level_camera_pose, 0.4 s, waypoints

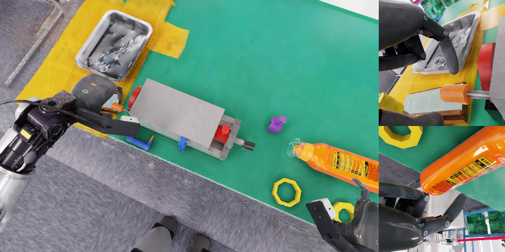R 391 649 0, 0 79 62, 68 -45 58, 98, tips 44 67 148, 60 164 151, 32 95 72, 10 104 72, -13 111 70. L -215 657 249, 3 100 7, -40 8 -91, 45, tips 43 -121 118, 45 -138 151, 18 -97 70, -3 -104 71, -18 -108 68. Camera 759, 0 96 28, 100 0 0
R598662250500579562568455558098t500500500i500500500m500500500r500500500l500500500 L446664312503600507460508409045t500500500i500500500m500500500r500500500l500500500

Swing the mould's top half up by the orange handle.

L446669312503600507460507409013t495494470i498513495
